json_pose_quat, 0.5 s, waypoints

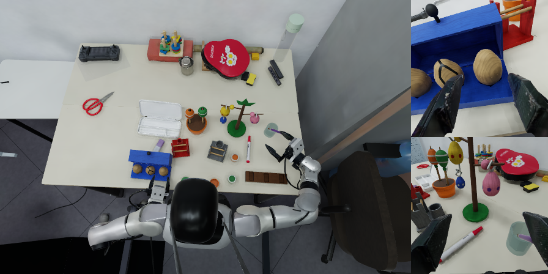R 324 -279 151, 69 71 -17, 72 -70 -1, 82. L 156 184 49, 97 -4 -25, -10 -97 -22, 52. Camera -5 -18 1004, 35 2 -94, 6 -100 0
{"right": {"position": [0.324, -0.279, 0.151], "rotation": [0.253, -0.707, -0.295, -0.591], "gripper": 0.082}, "left": {"position": [0.156, 0.184, 0.049], "rotation": [0.059, -0.784, 0.109, -0.608], "gripper": 0.052}}

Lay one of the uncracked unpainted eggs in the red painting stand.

{"right": {"position": [0.324, -0.279, 0.150], "gripper": 0.083}, "left": {"position": [0.187, 0.179, 0.034], "rotation": [0.063, -0.786, 0.117, -0.604]}}
